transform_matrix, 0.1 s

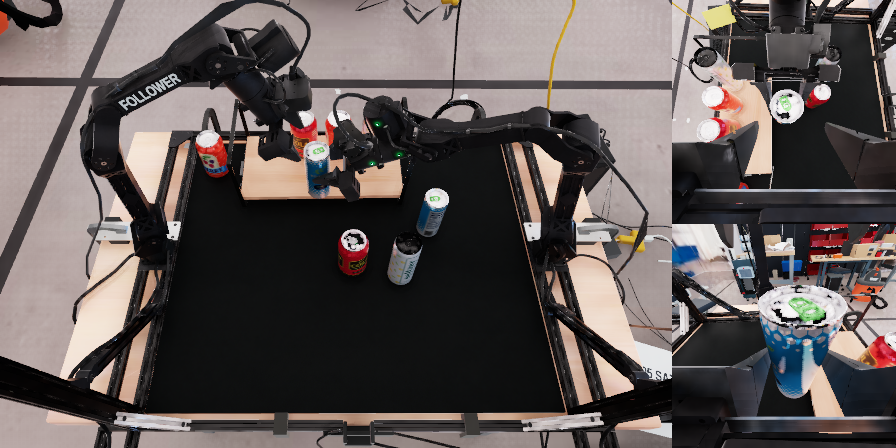R 99 78 209, 0 91 -42, 100 0 -2, 53. L 96 112 303, -2 -50 -87, -100 1 2, 78. Camera -482 38 963, 51 0 -86, 0 -100 0
right matrix: 0.017 1.000 -0.003 0.099 0.424 -0.004 0.906 0.078 0.905 -0.016 -0.424 0.209; gripper: 0.053
left matrix: -0.003 -1.000 -0.023 0.096 -0.868 0.014 -0.496 0.112 0.496 0.018 -0.868 0.303; gripper: 0.078

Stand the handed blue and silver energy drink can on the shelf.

right gripper: 0.038
left matrix: -0.008 -1.000 -0.023 0.099 -0.867 0.018 -0.498 0.101 0.498 0.016 -0.867 0.288; gripper: 0.080
